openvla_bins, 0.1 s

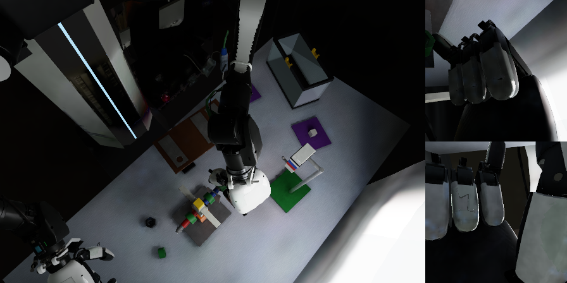R -269 337 709, 75 5 66, -24 -90 35, 43, tips 39 102 69, 40 34 75, 23 74 8, 39 72 -5, 53 72 -17. L 20 114 689, -66 36 66, 63 75 22, 27, tips 31 -98 71, 31 -46 74, 19 -74 9, 32 -73 -5, 47 -73 -20. Camera 857, 0 -36 -93

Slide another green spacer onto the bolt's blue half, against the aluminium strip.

128 128 128 128 128 128 128 128 128 128 128 128 128 128 128 128 128 128 128 128 128 128 126 129 127 128 128 128 0 128 128 128 128 128 128 128 128 128 128 128 128 128 128 128
